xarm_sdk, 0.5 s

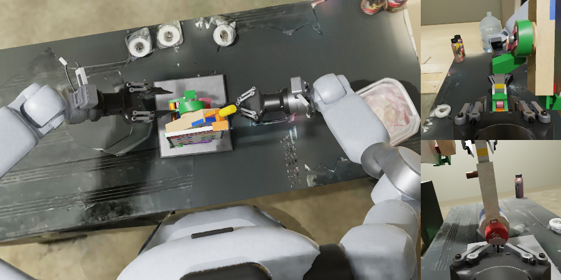R 412 -70 125, 10 96 -26, 98 -14 -11, 0. L 418 41 277, 0 -86 -51, -100 2 -3, 42. Camera 118 1 1500, 16 -3 -99, -18 -98 0
right.set_servo_cartesian([412.3, -69.9, 125.1, -157.1, -73.5, 60.1])
right.set_gripper_position(0)
left.set_servo_cartesian([418.4, 40.9, 277.3, -177.0, -59.3, -93.6])
left.set_gripper_position(397)

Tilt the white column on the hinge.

right.set_servo_cartesian([412.4, -69.9, 125.2, -156.9, -73.5, 60.0])
left.set_servo_cartesian([416.4, 30.9, 262.0, -177.4, -59.2, -94.0])
left.set_gripper_position(396)
